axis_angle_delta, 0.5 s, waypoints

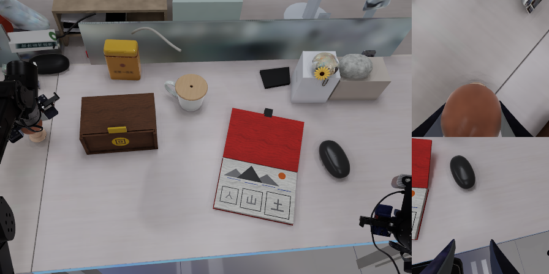R 233 -430 170, 63 -14 -77, -21 -98 0, 39. L 533 377 70, 30 28 -91, 67 -74 0, 56. Camera 30 15 865, 49 -9 -86, -7 -100 7

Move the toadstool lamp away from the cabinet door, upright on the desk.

right position: 0.0 0.0 0.0; rotation: -0.94 0.35 -0.05 0.1; gripper: 4.0
left position: -0.1 0.1 -1.4; rotation: 0.45 0.21 0.87 0.4; gripper: 1.5
